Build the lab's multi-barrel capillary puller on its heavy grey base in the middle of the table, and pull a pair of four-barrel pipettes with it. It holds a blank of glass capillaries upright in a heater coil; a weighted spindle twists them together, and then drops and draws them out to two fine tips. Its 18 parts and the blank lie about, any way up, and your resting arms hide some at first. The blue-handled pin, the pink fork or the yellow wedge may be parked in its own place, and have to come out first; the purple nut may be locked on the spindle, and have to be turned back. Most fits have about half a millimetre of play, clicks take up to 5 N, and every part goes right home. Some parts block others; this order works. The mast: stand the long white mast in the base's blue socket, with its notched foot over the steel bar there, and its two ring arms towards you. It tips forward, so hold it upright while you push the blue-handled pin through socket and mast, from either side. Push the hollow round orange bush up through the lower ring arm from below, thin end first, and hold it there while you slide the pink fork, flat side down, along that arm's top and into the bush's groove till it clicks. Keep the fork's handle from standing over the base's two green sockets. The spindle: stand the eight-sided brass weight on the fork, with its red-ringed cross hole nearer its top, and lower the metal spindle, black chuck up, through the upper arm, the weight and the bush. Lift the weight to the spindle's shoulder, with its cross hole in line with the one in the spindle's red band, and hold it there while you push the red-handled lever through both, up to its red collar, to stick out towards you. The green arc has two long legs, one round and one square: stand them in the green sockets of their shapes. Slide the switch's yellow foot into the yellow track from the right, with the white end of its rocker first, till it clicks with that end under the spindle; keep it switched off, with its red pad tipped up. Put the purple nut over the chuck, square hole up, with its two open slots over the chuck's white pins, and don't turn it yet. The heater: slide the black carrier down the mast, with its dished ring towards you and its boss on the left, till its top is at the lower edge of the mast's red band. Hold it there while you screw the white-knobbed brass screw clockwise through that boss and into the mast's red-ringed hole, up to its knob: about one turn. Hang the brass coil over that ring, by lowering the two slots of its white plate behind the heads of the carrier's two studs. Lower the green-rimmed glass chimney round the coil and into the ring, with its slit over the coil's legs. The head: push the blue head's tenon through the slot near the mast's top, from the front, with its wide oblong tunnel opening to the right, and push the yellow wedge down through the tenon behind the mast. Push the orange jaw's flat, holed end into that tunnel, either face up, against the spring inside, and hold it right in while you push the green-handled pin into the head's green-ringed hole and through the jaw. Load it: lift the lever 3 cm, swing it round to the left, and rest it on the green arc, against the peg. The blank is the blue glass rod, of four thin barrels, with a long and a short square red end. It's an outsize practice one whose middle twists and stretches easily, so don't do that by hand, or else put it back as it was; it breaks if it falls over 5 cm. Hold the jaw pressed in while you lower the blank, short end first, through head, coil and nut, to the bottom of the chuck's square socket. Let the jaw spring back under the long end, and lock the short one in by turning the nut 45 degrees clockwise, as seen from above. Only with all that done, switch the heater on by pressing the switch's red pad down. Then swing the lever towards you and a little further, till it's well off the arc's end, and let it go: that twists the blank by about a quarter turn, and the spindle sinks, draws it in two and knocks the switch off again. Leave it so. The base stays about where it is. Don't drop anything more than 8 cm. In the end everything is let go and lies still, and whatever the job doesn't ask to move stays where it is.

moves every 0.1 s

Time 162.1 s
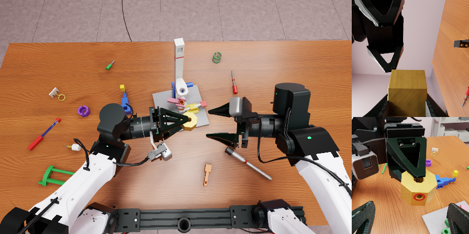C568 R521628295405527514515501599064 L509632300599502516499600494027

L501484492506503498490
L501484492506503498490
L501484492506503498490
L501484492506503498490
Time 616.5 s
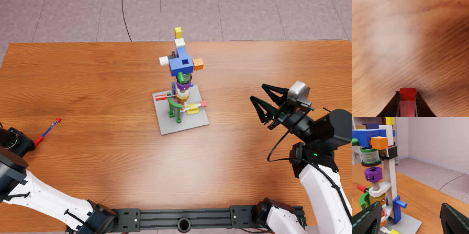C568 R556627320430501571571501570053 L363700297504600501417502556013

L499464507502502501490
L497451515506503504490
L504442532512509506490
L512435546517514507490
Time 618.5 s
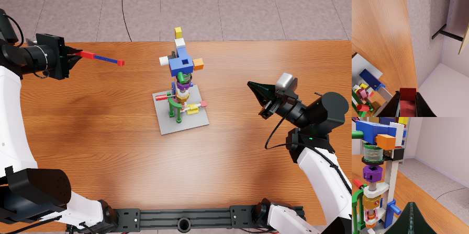C568 R549625327421501561559477577000 L437618346545560566515422561013

R461486519539479475500 L584413485543541511490
R461487517542479476500 L584414478544541511490
R464489514541481479500 L581417472546541512490
R468489512540483482500 L578420468548540512490
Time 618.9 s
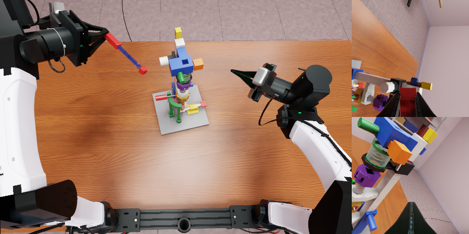C568 R538622335410500544534438570000 L460599346566540563539409517013

R472491509535486485500 L573425466550538512490
R475493508530488488500 L569429464551537512490
R475495506522491492500 L563435463552534512490
R473497506515494495500 L560440463553532511490
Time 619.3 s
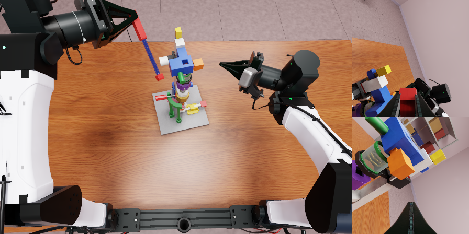C568 R530620338406500533519417553000 L481583342583521551545420461013

R472499505508496497500 L554449467553529511490
R473498506505498499500 L550455470552527510490
R483498507 L544463477550523509490
R492499507 L539474483547520508490
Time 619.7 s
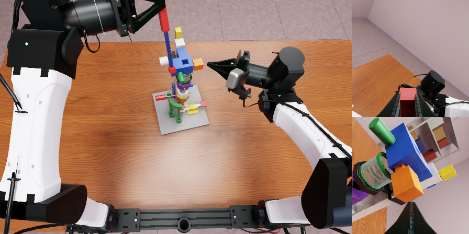C568 R522620338404500529515414550000 L496571338593508536535454419013

R497498506 L534481488542516506490
R498497505 L530482489540514505490
R498498503 L524486488532511504490
R498498503 L520489488527509503490
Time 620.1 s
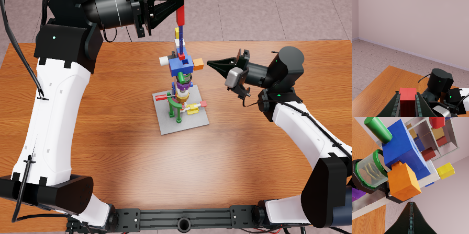C568 R522620339405500530516414549000 L504570340596502527527485405013

R498498502 L513495487520507502490
R498499502 L509501487514505501490
R498499502 L507510488508504501490
R498499502 L506510485506503500490
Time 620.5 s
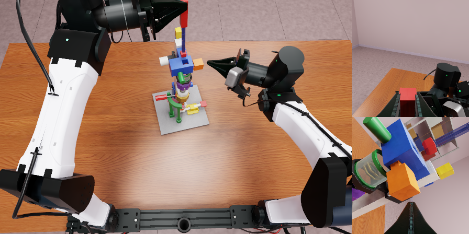C568 R522620339405500531516414549000 L506576342597501524524494403013

R498499502 L505497480507503500490
R498499502 L505489478506503500490
R498499502 L505488481505503500490
R498499501 L505488482505503500490
